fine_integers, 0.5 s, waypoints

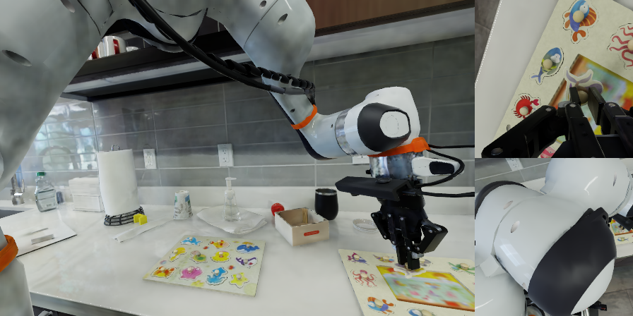R 465 -437 81, -11 -10 -99, 78 61 -15, 13. Camera -8 -313 352, 88 46 -11, 46 -89 -7
46486,-43722,8092,-13491,-27652,2140,1258

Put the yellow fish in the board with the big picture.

46138,-53043,8029,-14943,-26342,2351,30
